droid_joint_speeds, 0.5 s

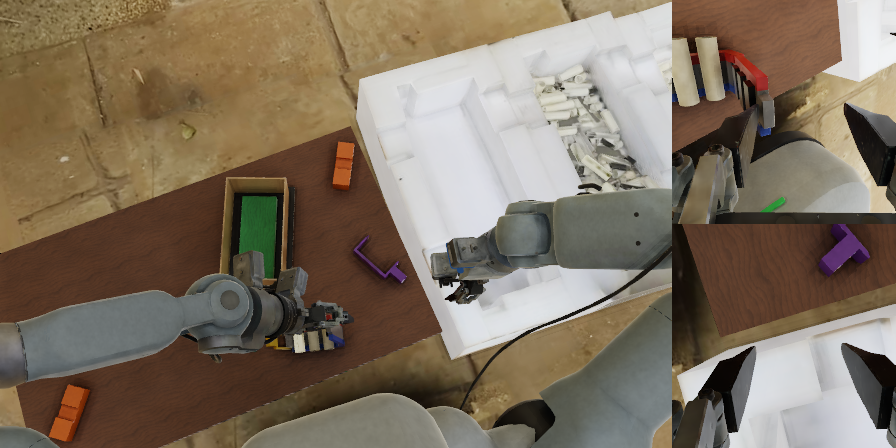R joints 65 33 -147 118 52 -13 -17, 289 -279 255, 5 25 -97, 99 -17 0, 58. L joints 147 53 -84 -121 -159 11 -26, 267 -58 324, -10 -55 -83, -14 -82 56, 56. Camera 98 -5 1447, 29 -9 -95, -29 -96 0

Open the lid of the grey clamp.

[0.00, 0.00, 0.00, 0.00, 0.00, 0.00, 0.00, 0.43, 0.16, 0.10, -0.20, 0.03, -0.04, -0.09, -0.17, 0.45]
